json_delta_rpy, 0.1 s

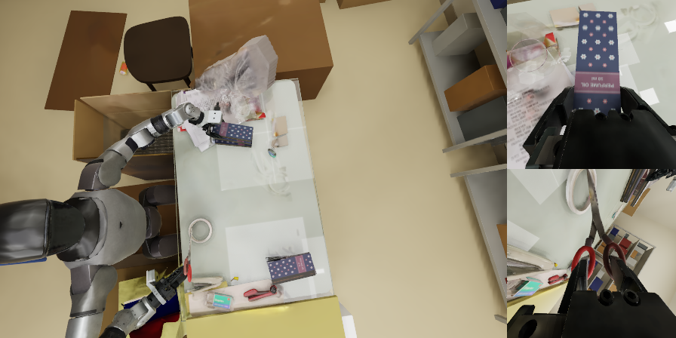R 167 -184 136, 72 54 -44, 6 59 81, 31. L 331 334 90, 60 -19 -78, -29 -96 2, 61. Camera 428 -10 933, 2 19 -98, 99 -12 0

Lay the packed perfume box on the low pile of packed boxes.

{"right": {"position": {"x": 0.3, "y": 0.4, "z": -0.1}, "grip": 0.00}, "left": {"grip": 0.59}}
